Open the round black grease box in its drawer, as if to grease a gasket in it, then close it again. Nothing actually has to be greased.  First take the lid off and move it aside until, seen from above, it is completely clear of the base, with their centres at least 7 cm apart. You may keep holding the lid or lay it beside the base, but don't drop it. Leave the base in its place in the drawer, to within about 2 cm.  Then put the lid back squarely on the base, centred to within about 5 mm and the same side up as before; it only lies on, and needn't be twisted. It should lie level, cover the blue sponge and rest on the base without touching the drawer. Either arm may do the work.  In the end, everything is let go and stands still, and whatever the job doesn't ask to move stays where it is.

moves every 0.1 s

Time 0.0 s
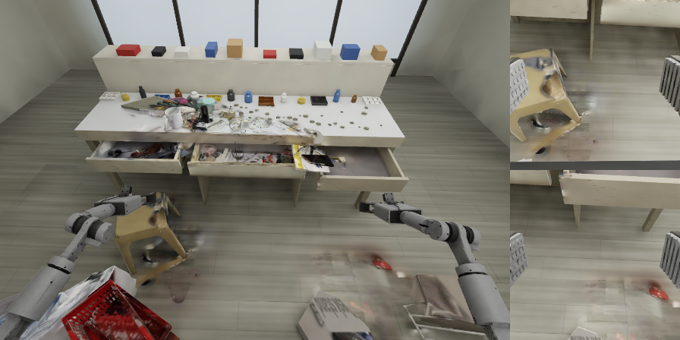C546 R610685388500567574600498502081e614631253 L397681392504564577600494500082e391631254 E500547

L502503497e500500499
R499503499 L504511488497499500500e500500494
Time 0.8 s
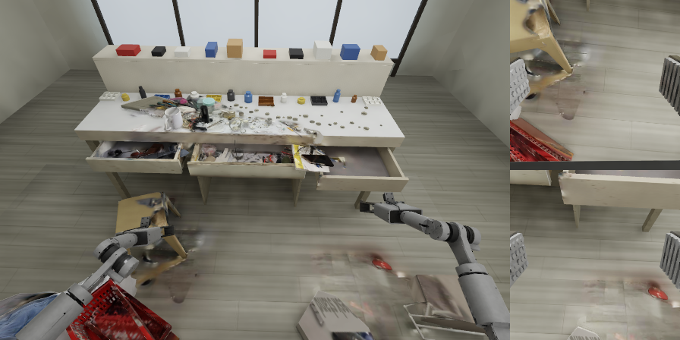C546 R610685388500567574600497502081e614631253 L414704363500580560599494509082e393631244 E500547

R499502499 L530537430489494502500e506497473
R499502499 L530531430490494502500e507497473
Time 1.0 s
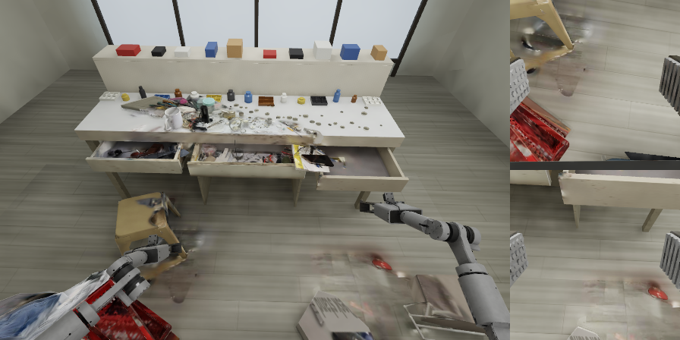C546 R610685388500567574600497502081e614631253 L421711349496585553599496515082e395630238 E500547

R499502499 L529525430492494502500e507496473
R499502499 L528518434494494502500e507495474
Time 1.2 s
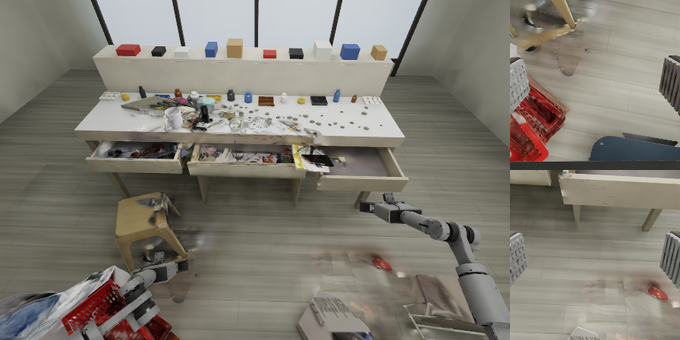C546 R610685388500567574600497502081e614631253 L428716335492587548598498520082e396630233 E500547

R499501499 L525513438495494501500e507495475
L523508445497494501500e507495477
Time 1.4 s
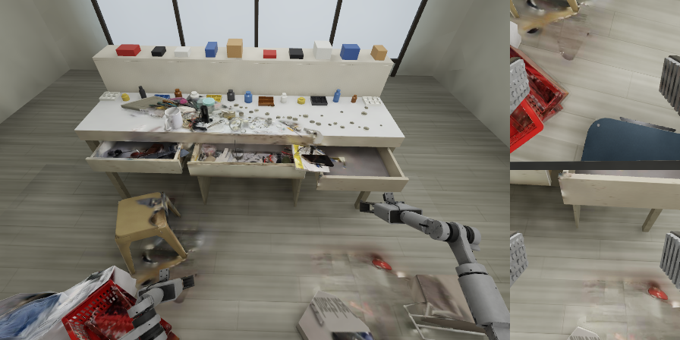C546 R610685388500567574600497502081e614631253 L433718322490589545597499524082e398629229 E500547

R499502499 L519505452498495501500e506495481
R499502499 L517502462499496500500e505496484
